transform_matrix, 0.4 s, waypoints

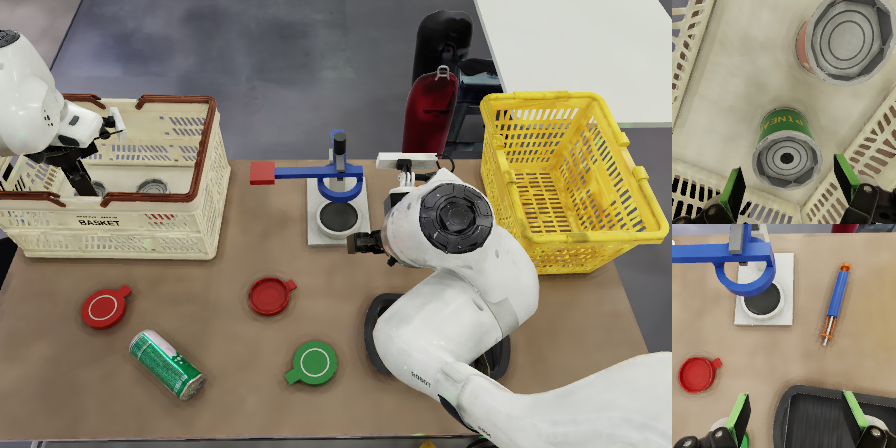R 415 -112 190, 47 4 -88, 9 -100 0, 88. L 604 461 89, -1 0 -100, -82 -57 0, 88. Camera -10 -4 864, 57 -2 -82, -2 -100 2
right matrix: 0.879 0.086 0.468 0.415 0.076 -0.996 0.041 -0.112 0.470 0.000 -0.883 0.190; gripper: 0.088
left matrix: 0.568 -0.823 -0.006 0.604 -0.823 -0.568 0.001 0.461 -0.005 0.005 -1.000 0.089; gripper: 0.088

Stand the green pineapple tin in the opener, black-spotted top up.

right matrix: 0.879 0.086 0.468 0.415 0.076 -0.996 0.041 -0.112 0.470 -0.001 -0.883 0.189
left matrix: 0.568 -0.823 -0.004 0.605 -0.823 -0.568 0.001 0.462 -0.003 0.002 -1.000 0.056; gripper: 0.087
